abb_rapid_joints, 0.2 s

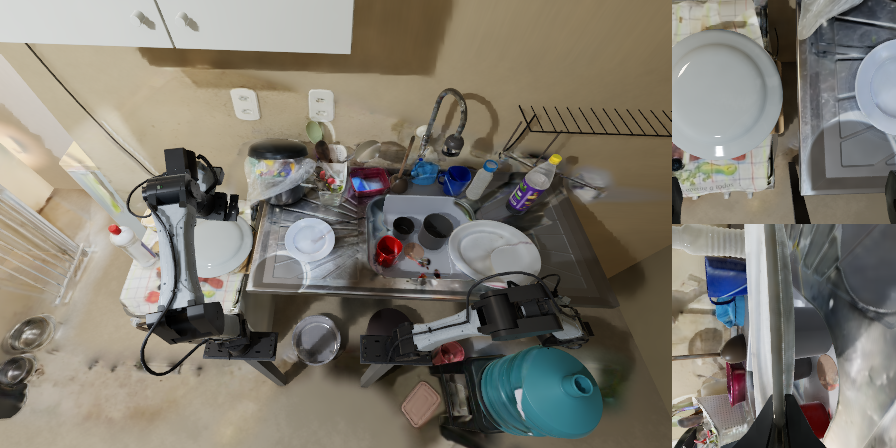R joints -86 122 81 -57 -68 -15, 181 -582 211, 92 12 -37, -35 -16 -92, 4. L joints 13 78 99 -84 6 12, 278 275 421, 45 0 -89, -1 -100 0, 98. Camera -185 -38 1098, 54 0 -84, 3 -100 2
T_ROB_R: MoveAbsJ [-85.9,121.8,80.8,-57.3,-68.0,-15.5], vmax, fine, tool0;
T_ROB_R: g_MoveTo 3.6;
T_ROB_L: MoveAbsJ [13.2,78.0,98.8,-84.4,6.3,12.4], vmax, fine, tool0;
T_ROB_L: g_MoveTo 98.2;

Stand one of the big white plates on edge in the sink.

T_ROB_R: MoveAbsJ [-80.6,120.5,92.6,-65.8,-57.2,-16.7], vmax, fine, tool0;
T_ROB_R: g_MoveTo 0.0;
